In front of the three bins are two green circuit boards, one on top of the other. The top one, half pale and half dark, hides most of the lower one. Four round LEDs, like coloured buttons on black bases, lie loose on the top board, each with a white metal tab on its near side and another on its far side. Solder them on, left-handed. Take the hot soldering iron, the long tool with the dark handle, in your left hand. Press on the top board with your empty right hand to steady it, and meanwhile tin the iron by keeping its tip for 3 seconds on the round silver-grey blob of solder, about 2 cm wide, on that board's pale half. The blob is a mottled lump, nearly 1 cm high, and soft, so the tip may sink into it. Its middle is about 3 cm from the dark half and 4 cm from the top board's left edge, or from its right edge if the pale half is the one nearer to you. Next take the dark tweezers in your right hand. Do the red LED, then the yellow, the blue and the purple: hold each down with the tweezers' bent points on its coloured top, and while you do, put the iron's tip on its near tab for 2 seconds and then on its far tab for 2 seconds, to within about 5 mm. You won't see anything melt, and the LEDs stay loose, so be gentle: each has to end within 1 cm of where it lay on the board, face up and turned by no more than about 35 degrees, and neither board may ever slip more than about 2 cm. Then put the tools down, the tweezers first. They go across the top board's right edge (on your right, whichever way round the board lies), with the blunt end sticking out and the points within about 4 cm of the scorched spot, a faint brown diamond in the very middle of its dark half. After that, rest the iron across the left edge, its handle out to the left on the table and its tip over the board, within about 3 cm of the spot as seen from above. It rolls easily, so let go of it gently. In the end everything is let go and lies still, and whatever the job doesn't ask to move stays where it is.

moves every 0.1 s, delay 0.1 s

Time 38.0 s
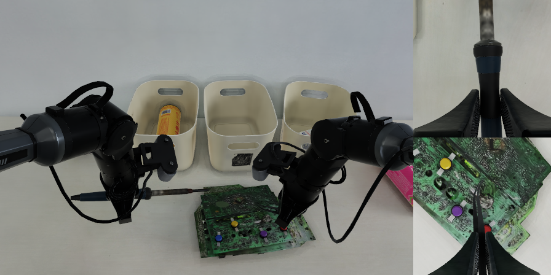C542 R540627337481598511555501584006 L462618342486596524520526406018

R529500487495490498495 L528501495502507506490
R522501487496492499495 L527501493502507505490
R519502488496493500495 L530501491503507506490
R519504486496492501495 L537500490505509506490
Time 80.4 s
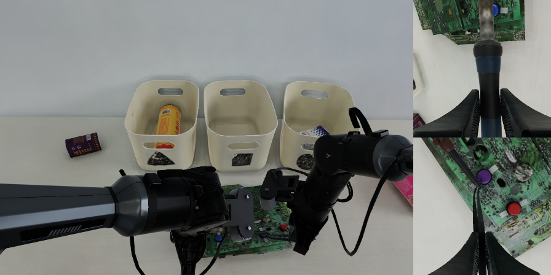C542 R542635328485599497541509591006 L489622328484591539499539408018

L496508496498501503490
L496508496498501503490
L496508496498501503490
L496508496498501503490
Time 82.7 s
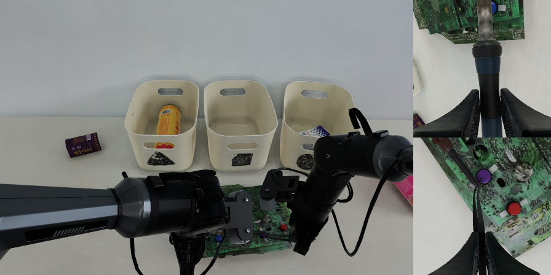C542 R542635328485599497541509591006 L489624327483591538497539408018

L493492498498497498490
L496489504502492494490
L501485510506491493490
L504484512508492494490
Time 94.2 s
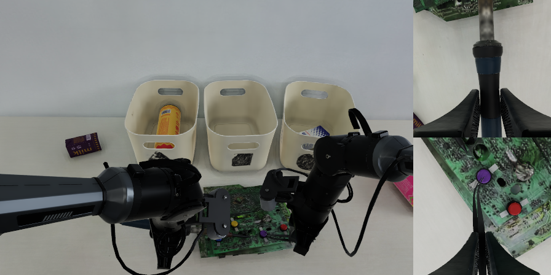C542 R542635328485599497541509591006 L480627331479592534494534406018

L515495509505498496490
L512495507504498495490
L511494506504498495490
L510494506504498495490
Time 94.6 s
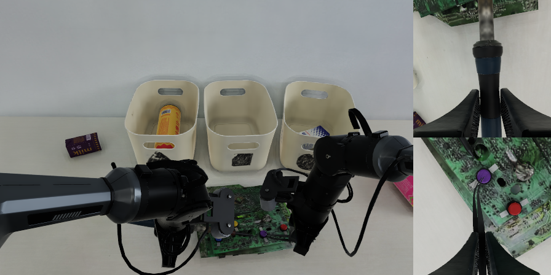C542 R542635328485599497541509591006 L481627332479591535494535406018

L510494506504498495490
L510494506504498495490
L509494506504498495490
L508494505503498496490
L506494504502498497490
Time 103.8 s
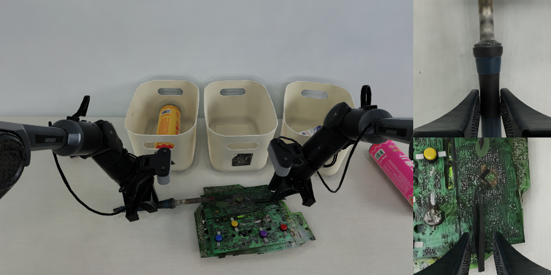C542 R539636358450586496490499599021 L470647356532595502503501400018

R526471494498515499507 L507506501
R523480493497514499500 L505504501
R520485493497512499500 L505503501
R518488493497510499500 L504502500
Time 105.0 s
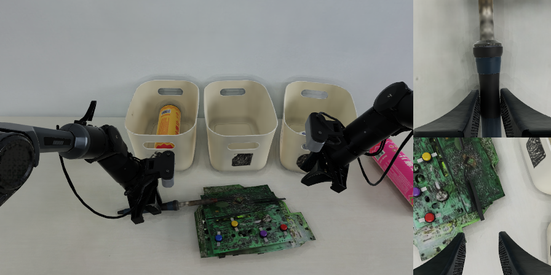C542 R553622356451586511520499598031 L471650357532595502504501400018

R505497496498503499500 L502501499
R503499496
R502501496
R502501496
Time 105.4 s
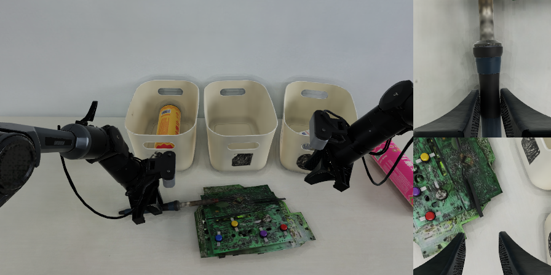C542 R553621356451586512522499597031 L471650356532595502504501400018

R502501496
R502501496
R501501496
R500501497
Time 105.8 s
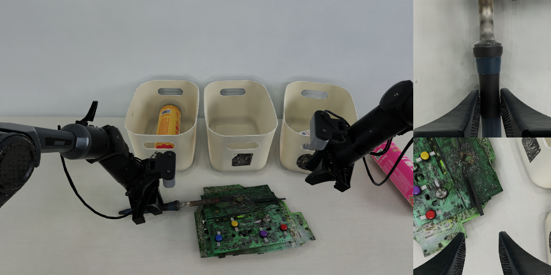C542 R554621355452587511523500597032 L471650357532595502504501400018

hold
hold
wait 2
L500500500500501501514
hold
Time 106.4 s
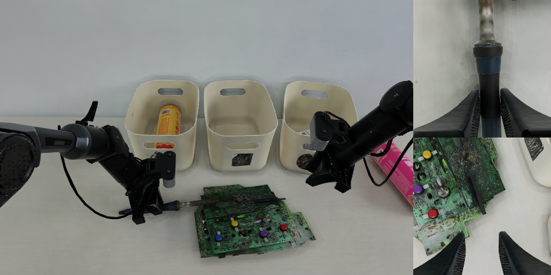C542 R554621355452587510522501597032 L471650356532595502504501400020

hold
L499499502501500500491
L498499502501499500490
L498499502501499500495
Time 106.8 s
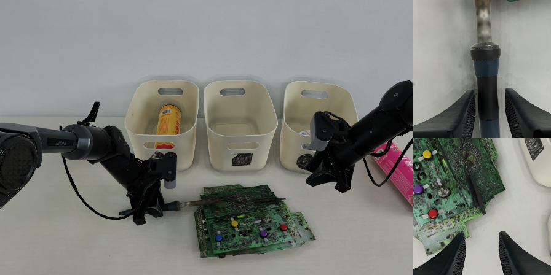C542 R554621355452587510522501597032 L472650356532595502503501400022

hold
hold
hold
L499500500500500500514
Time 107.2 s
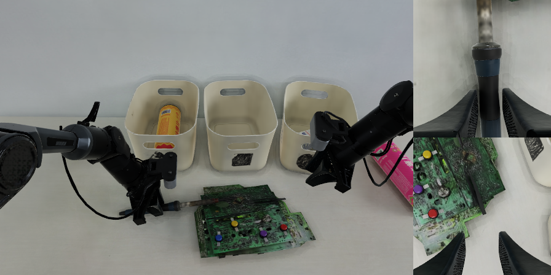C542 R554621355452587510522501597032 L472650356532595502503501400022

L500500499500500500514
L500499499500500500507
hold
hold
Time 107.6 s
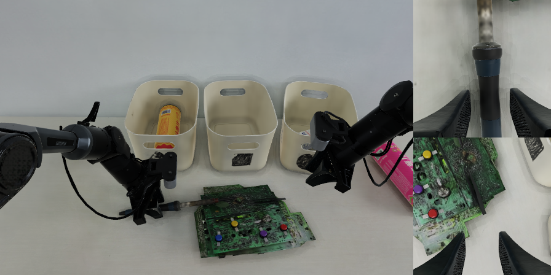C542 R554621355452587510522501597032 L472650356532595502503501400035

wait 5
L500490500499500500506
L500480500500500500506
L498470498500498500507
L496463495500495500505
L491460489499489500500
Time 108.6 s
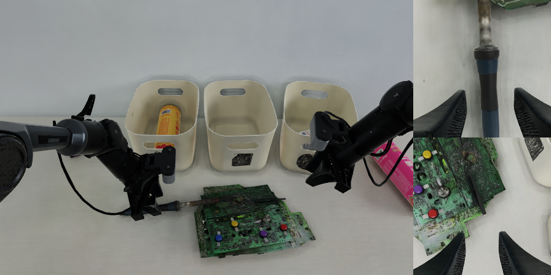C542 R554621355452587510522501597032 L471642356532595504505503400045

L487459484499484500500
L487469482498484500500
L489477485497487500500
L493489490497493500500
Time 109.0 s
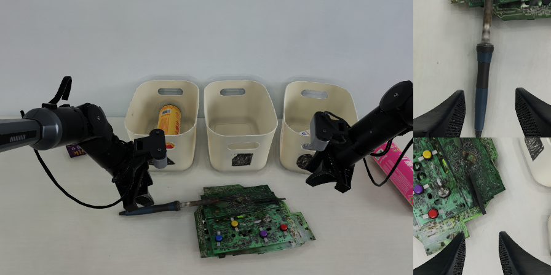C542 R554621355452587510522501597032 L467629352531594510521504402045

L496496494498496500500
L498501496
L499501498
hold
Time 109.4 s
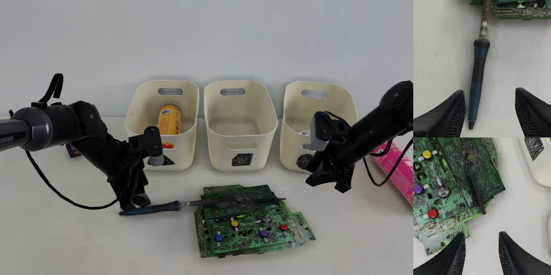C542 R554621355452587510522501597032 L467628351531595510523503403045

hold
hold
hold
hold
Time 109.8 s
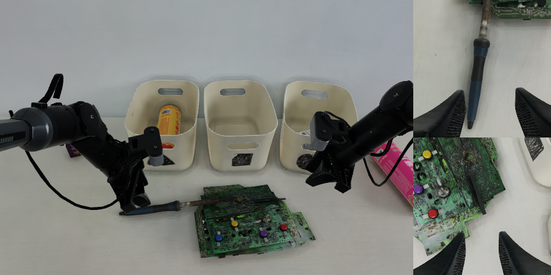C542 R554621355452587510522501597032 L467628351531595510524502403045

hold
hold
hold
hold
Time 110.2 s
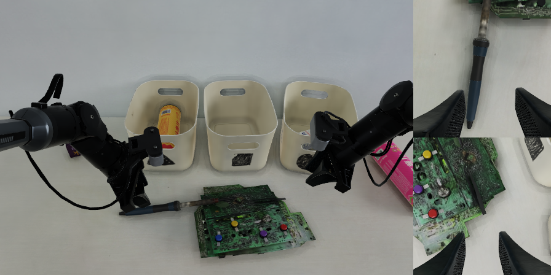C542 R554621355452587510522501597032 L466628350531595510524502403045

hold
hold
hold
hold
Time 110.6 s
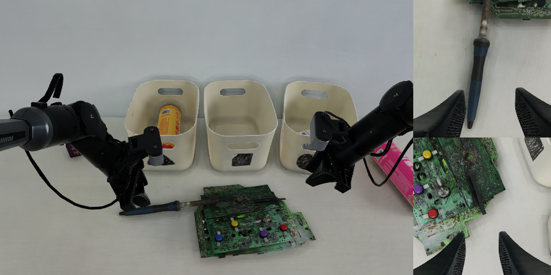C542 R554621355452587510522501597032 L466628351531595510524502403045

done
